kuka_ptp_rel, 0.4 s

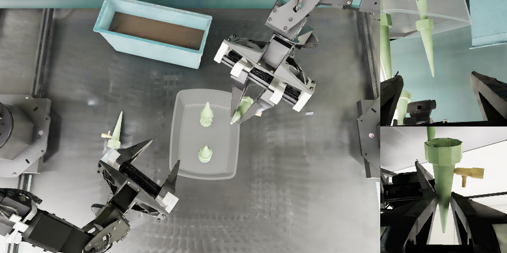R joints -22 -1 16 46 70 87, 6 -68 228, -57 38 -73, -56 -83 0, 11. L joints -36 15 26 68 75 57, -60 76 141, 75 -48 -45, 58 80 11, 63. Camera -133 1 686, 23 4 -97, 2 -100 -3

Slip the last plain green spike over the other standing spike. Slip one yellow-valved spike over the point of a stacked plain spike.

R: PTP_REL {A1 -5.97, A2 11.62, A3 -1.23, A4 24.66, A5 10.72, A6 -18.50}
R: GRIP(0.0)
L: PTP_REL {A1 -0.41, A2 -7.76, A3 11.80, A4 3.74, A5 -4.52, A6 -1.20}
L: GRIP(63.9)
